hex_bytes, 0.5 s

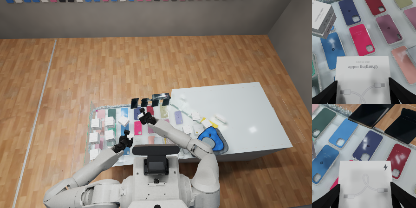R -110 1325 593, -40 74 55, 81 1 58, 62. L -225 1325 399, 19 74 65, 96 0 -28, 62. Camera 1411, 0 88 48, 100 0 0

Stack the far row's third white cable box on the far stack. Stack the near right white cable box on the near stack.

92855290F94B7EC6845DC6756106389428146AD5CA
